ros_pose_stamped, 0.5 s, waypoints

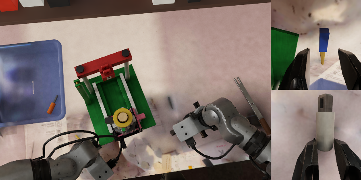R 240 -147 16, 3 28 -96, 90 41 14, 22. L 192 152 29, 15 10 -98, -56 83 0, 38. Camera 107 22 899, 27 -3 -96, -9 -100 0
right_pose: {position: {x: 0.2404, y: -0.1471, z: 0.0161}, orientation: {x: -0.528, y: -0.837, z: -0.127, w: 0.065}}
right_gripper: {position: 0.0222}
left_pose: {position: {x: 0.1921, y: 0.1519, z: 0.0285}, orientation: {x: -0.290, y: 0.953, z: 0.027, w: 0.087}}
left_gripper: {position: 0.0379}

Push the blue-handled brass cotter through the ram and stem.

right_pose: {position: {x: 0.2405, y: -0.1473, z: 0.0162}, orientation: {x: -0.529, y: -0.837, z: -0.127, w: 0.066}}
right_gripper: {position: 0.0000}
left_pose: {position: {x: 0.1911, y: 0.1522, z: 0.0115}, orientation: {x: -0.284, y: 0.954, z: 0.032, w: 0.085}}
left_gripper: {position: 0.0382}
